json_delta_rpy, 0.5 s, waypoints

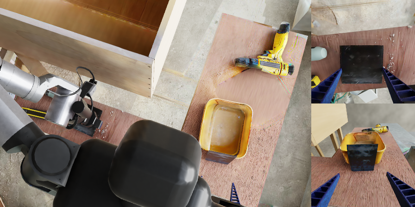R 120 -222 76, 95 13 -28, 13 -99 1, 103. L 174 274 32, 7 -4 -100, -8 -100 4, 88. Camera 37 -37 1374, 20 7 -98, 34 -94 0

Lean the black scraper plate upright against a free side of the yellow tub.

{"right": {"position": {"x": -0.2, "y": 0.0, "z": -0.2}, "rotation": {"roll": -0.1, "pitch": 0.0, "yaw": 0.0}, "grip": 1.00}, "left": {"position": {"x": 19.6, "y": -16.3, "z": 23.9}, "rotation": {"roll": -6.9, "pitch": -13.2, "yaw": -19.3}, "grip": 0.67}}
